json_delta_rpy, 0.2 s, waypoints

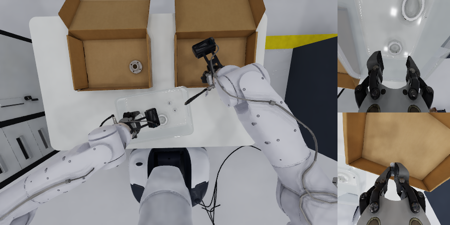R 575 -185 100, 20 8 -98, 39 -92 0, 8. L 389 108 74, 4 -14 -99, -97 -23 0, 59. Camera 546 -31 710, -19 0 -98, -3 -100 1

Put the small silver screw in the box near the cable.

{"right": {"position": {"x": 2.0, "y": -1.0, "z": -7.9}, "rotation": {"roll": 0.0, "pitch": 0.0, "yaw": -0.4}, "grip": 0.00}, "left": {"position": {"x": -0.9, "y": 1.9, "z": -6.9}, "rotation": {"roll": 1.0, "pitch": 0.0, "yaw": -0.9}}}
